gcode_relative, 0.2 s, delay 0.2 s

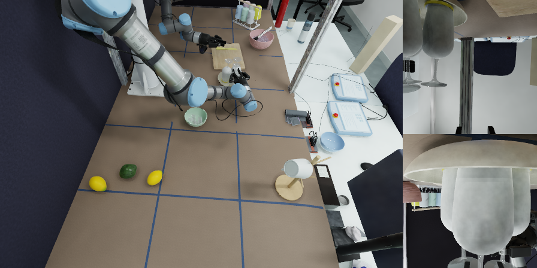R 584 9 135, -25 97 5, -97 -25 -2, 32. L 496 209 201, 94 -35 2, 35 94 -2, 32. Camera 418 -1122 1004, -3 57 -82, 100 6 1

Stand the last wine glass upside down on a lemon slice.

T1 G91 G1 X-0.8 Y-45.9 Z24.4 A0.0 B0.0 C0.0 S32.5
T2 G91 G1 X0.0 Y0.0 Z0.0 A0.0 B0.0 C0.0 S31.5
